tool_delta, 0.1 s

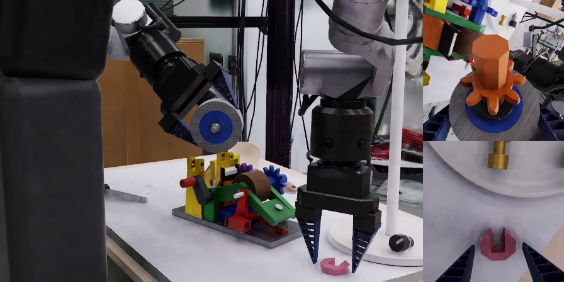R 187 370 872, 1 100 1, 84 0 -55, 61. L 10 195 1057, 60 56 -57, 65 -76 -7, 90. Camera 385, 0 21 98, 100 0 0

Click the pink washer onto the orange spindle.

R500500500500500500495 L500500500500500500460
